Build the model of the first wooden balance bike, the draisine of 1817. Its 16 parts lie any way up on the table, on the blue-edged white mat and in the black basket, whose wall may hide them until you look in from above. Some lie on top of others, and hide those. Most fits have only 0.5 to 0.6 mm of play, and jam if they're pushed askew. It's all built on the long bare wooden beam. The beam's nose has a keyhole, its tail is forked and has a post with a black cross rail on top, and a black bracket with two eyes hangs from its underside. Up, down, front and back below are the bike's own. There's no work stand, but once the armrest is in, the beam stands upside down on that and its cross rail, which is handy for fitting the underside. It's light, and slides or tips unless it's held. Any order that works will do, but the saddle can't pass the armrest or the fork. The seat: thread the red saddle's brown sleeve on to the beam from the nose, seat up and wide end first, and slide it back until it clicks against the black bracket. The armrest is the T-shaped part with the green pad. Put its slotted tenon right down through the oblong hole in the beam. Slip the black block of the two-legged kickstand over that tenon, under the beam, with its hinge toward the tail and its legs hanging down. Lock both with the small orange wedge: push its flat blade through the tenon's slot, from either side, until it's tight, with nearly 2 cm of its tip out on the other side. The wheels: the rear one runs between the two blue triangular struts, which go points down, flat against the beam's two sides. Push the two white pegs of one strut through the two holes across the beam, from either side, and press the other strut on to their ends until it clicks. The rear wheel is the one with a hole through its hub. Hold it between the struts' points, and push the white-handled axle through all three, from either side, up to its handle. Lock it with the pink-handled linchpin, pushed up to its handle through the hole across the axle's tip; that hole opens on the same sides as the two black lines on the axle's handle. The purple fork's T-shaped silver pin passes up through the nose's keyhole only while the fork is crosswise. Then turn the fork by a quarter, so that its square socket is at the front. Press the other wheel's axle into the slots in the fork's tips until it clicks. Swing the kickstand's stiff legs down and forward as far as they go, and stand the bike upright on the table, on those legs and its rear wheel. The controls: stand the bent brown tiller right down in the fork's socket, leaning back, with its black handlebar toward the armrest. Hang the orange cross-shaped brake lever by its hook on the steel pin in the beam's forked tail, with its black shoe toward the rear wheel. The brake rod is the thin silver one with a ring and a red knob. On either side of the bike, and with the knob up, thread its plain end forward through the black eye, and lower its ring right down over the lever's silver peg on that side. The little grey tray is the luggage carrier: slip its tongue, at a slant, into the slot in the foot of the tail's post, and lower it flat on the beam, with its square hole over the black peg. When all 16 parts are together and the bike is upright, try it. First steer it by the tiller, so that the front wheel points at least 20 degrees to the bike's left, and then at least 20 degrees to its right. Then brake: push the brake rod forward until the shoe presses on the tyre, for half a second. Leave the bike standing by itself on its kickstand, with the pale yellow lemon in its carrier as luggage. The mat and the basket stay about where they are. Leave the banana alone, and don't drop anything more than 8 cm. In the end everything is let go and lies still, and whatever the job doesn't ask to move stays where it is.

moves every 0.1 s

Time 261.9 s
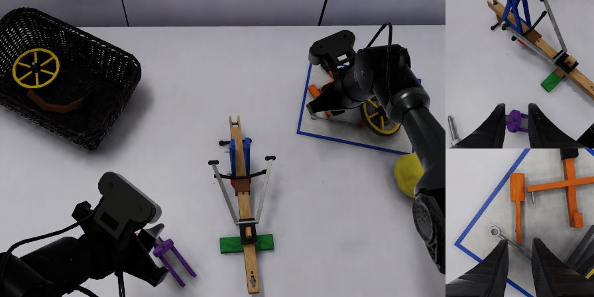C566 R548720373488595528590499543018 L474686305540576551578500438018

hold
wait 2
R497509502
R494516505500499500500
R494517505
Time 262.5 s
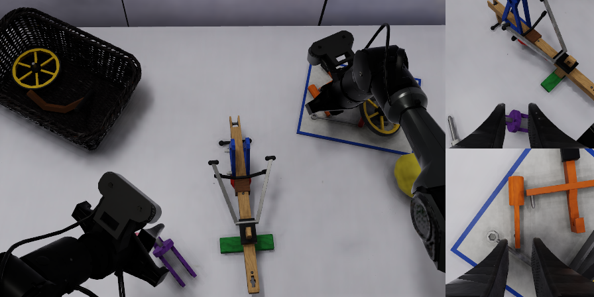C566 R548723375488595528590499543018 L474686305540576551578500438018

R493516504
R494513504
R494511504
R494510503
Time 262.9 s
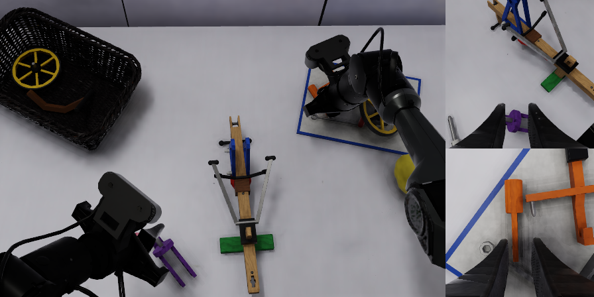C566 R548728376488595528591499542018 L474686305540576551578500438018

R494509502
R494506502
R494506502
R495506502
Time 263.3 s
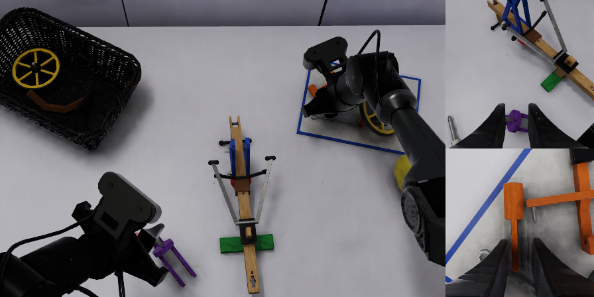C566 R548730377488595528590499543018 L474686305540576551578500438018

R495506501
R495504500
R495502499
R495500499500499501483
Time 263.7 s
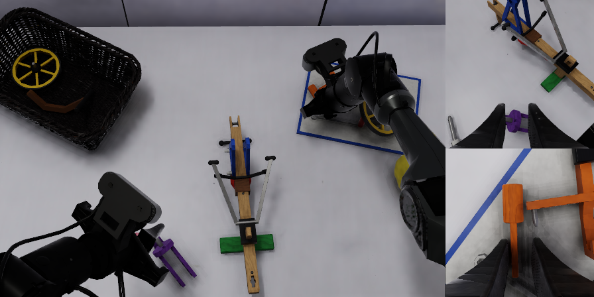C566 R548731377488595528591499542011 L474686305540576551578500438018

R495500499500499501483
R496500499
R496500499
R497500499
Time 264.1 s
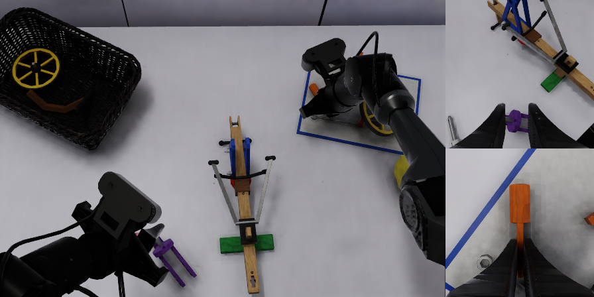C566 R547731377487595528590499543004 L474686305540576551578500438018

R498500499
hold
hold
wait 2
R500490500 L498499504497494496500
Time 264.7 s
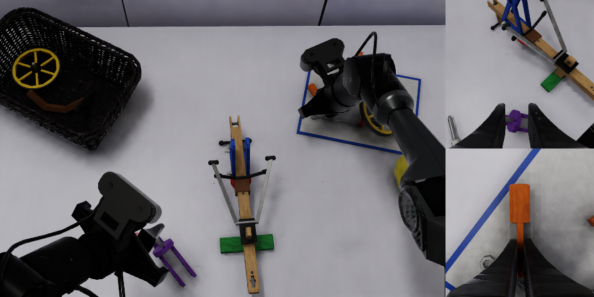C566 R546731377487595528590499543004 L474686305540576551579500438018

R500479499 L496499507493488492500
R493468497502496498497 L495498510490484489513
R486458494503492497497 L496498510489483488513
R487465495503493497497 L498501507491488491507
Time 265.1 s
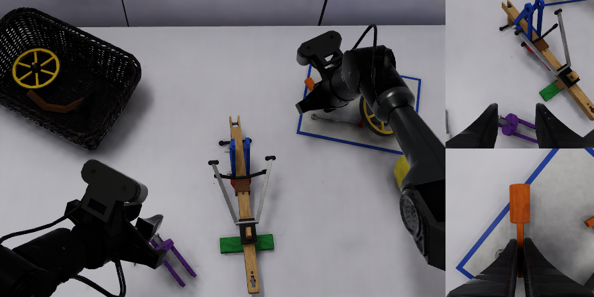C566 R543723377486595529588498547004 L473684309540576551587487452030

R480471493504489496497 L497501507491488491500
R475476491506485494497 L496501508491487490500
R480481492505487494497 L498501507492489492500
R476480489506485494497 L497500508492488491500
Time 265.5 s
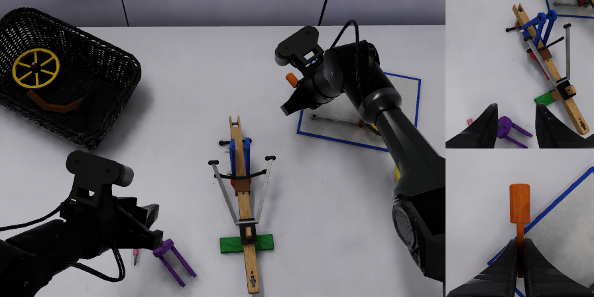C566 R534717375485593532581492559004 L471684311540576551590475466030

R473480488507484494497 L496500509491487490500
R480483491506487494497 L497500507492489492500
R477481490508486494497 L497500508492488491500
R474479488508485494497 L496499509491487490500
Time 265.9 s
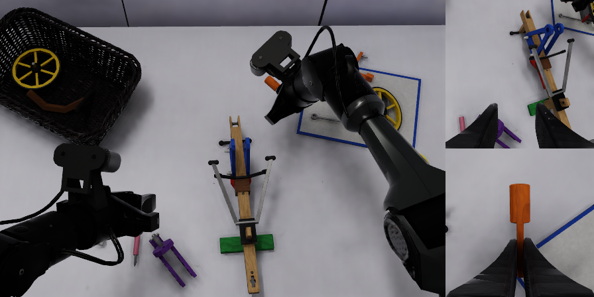C566 R526712372485592536570484570004 L470682314541576551591464480030

R480482490507487495497 L497501507492489492500
R477480489508486495497 L497500508492488491500
R475480486509485494497 L496500509492487490500
R480482489508488495497 L497500508493489491500
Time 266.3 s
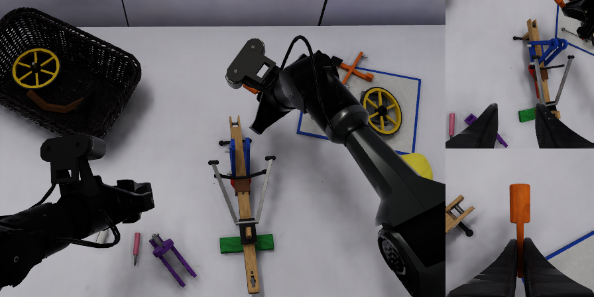C566 R517707368483590540557476579004 L469681317542575551589454496030

R477480487508486495497 L496499509493489490500
R475479484509485495497 L495498510492488489500
R481482487508487495497 L496499508493490491500
R479480485508486495497 L496499509492489490500
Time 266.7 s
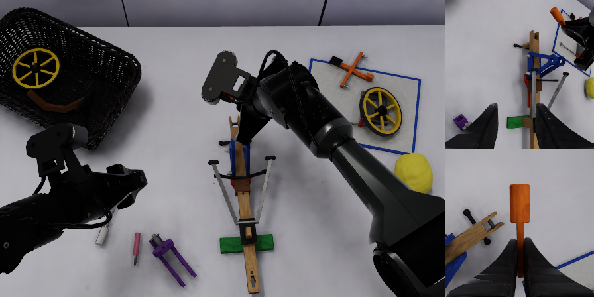C566 R508702363480588544542468585004 L467679320543574551583445510030

R476478483509485495497 L495499510492487489500
R481481485508487496497 L496500508493489491500
R479480483509486496497 L495499509493489490500
R477479481509485496497 L494498511492488489500
